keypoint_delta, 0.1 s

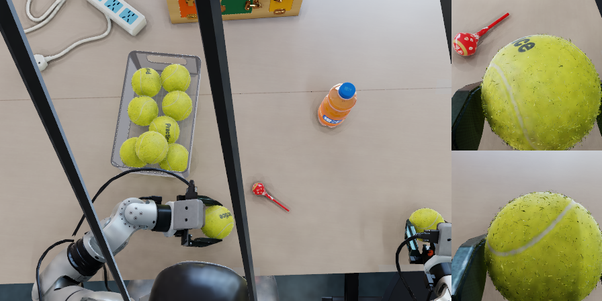R 388 865 81, 5 57 82, 100 -3 -5, 62. L -17 863 85, 87 49 -2, -1 -3 -100, 62. Camera 932, 0 97 26, 100 0 0

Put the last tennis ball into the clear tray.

R499487501514496502478496506 L498490503503499521502497484
